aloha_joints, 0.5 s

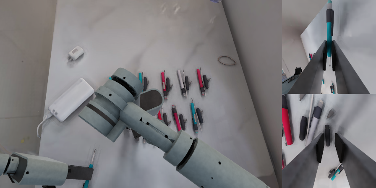R joints -5 104 -146 57 25 -92 32, 548 -56 21, -1 1 -100, -37 93 1, 24. L joints -147 -85 125 -98 -51 83 152, 409 69 40, -14 -69 -71, 13 70 -71, 9. Camera 439 -73 580, 35 -2 -94, -2 -100 2
[-2.563, -1.488, 2.185, -1.712, -0.884, 1.449, 2.647, 0.10, -0.094, 1.823, -2.544, 1.000, 0.434, -1.601, 0.559, 0.27]

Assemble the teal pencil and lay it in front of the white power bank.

[-2.566, -1.489, 2.187, -1.715, -0.878, 1.447, 2.645, 0.00, -0.095, 1.824, -2.551, 0.990, 0.428, -1.591, 0.560, 0.28]
